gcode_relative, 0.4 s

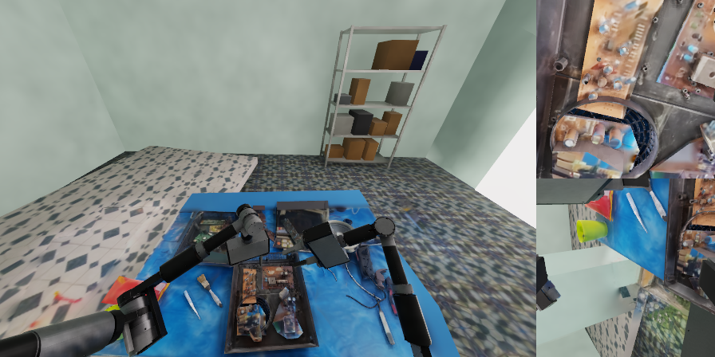R 506 -73 279, 0 85 -53, 0 -53 -85, 70. L 566 79 132, -1 -1 -100, 36 -93 1, 82. Base. Camera 138 1 820, 85 1 -53, 2 -100 0

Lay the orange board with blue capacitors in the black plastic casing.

M2
